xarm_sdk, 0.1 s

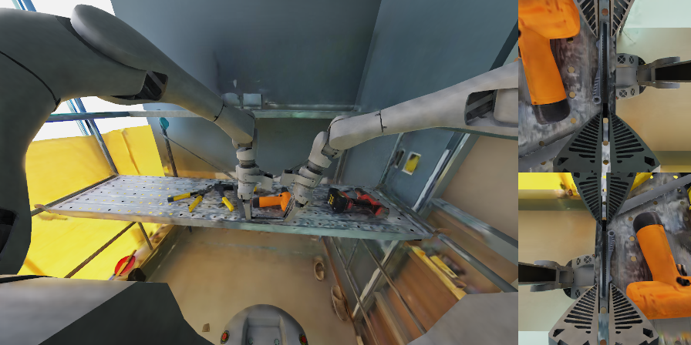R 256 -80 24, 2 32 -95, 100 -6 0, 18. L 264 81 22, 0 0 -100, -100 7 0, 10. Base. Camera -228 26 460, 91 2 -42, 3 -100 0
right.set_servo_cartesian([255.6, -79.7, 24.2, -179.8, -18.8, 86.4])
right.set_gripper_position(124)
left.set_servo_cartesian([264.1, 80.6, 21.5, 179.8, 0.2, -93.8])
left.set_gripper_position(74)
base.move(0.0, 0.0, 0.0)

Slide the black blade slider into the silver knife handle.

right.set_servo_cartesian([255.5, -79.7, 24.1, -179.7, -18.8, 86.4])
right.set_gripper_position(0)
left.set_servo_cartesian([263.8, 75.8, 21.5, 179.8, 0.2, -93.7])
left.set_gripper_position(38)
base.move(-0.1, 0.2, 0.0)
